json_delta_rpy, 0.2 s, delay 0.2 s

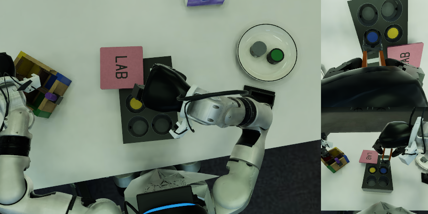R 260 -25 207, 13 1 -99, 25 97 5, 38, tips -30 62 129, -30 107 124, -56 44 53. L 365 360 138, -3 30 -95, 100 7 -1, 44, tips 26 58 123, 31 113 125, 53 41 49. Camera 154 -9 780, 12 -2 -99, -16 -99 0

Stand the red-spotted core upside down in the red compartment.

{"right": {"grip": 0.43}, "left": {"position": {"x": -0.2, "y": -0.1, "z": 0.5}, "grip": 0.31}}
